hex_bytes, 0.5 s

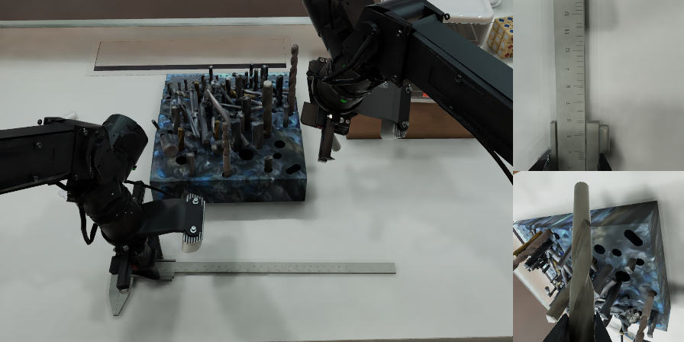R 81 534 576, -20 86 47, -18 43 -88, 16. L -138 704 445, 30 95 -1, 0 -1 -100, 29. Camera 718, 0 75 66, 100 -1 0

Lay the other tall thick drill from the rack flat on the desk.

8F09748BB87B93838EFFF800800800800800800CA4
